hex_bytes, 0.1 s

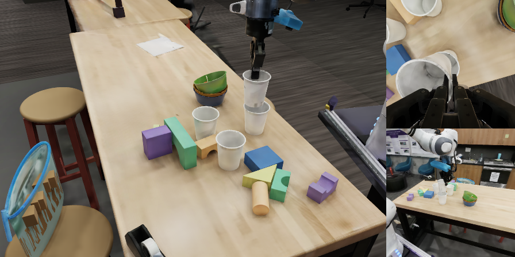R 180 472 921, -1 99 -13, 4 13 99, 7. Camera 653, 0 59 81, 100 0 0

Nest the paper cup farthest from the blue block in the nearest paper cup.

7FB7FE818800800800FFF
